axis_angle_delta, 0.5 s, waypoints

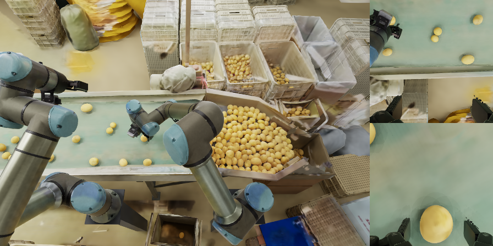R 412 202 25, -1 0 -100, 50 86 0, 71. L 374 399 508, 51 0 -86, 2 100 1, 88. Camera -177 -37 1145, 52 -1 -85, 0 -100 1

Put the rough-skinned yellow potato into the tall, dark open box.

right position: -0.1 -0.1 -0.8; rotation: -0.32 0.73 -0.60 0.2
